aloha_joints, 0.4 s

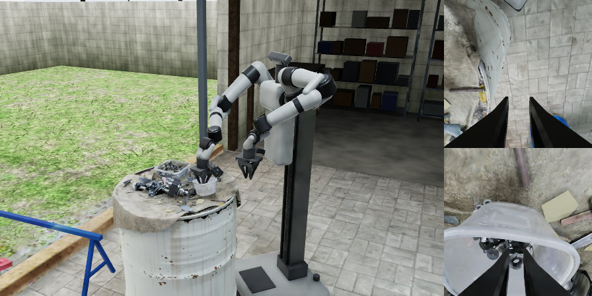R joints -51 -9 -72 -69 -30 41 -77, 442 156 55, 1 -1 -100, 88 47 0, 14. L joints -66 91 -82 -121 -32 -26 -55, 277 294 131, 0 1 -100, -59 81 1, 21. Camera 896 1711 823, -31 -89 -34, -94 33 0
[-1.160, 1.584, -1.436, -2.120, -0.556, -0.450, -0.961, 0.23, -0.899, -0.153, -1.259, -1.204, -0.523, 0.713, -1.344, 0.16]

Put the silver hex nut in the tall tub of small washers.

[-1.160, 1.584, -1.436, -2.120, -0.556, -0.450, -0.961, 0.23, -0.898, -0.159, -1.259, -1.204, -0.528, 0.715, -1.344, 0.00]
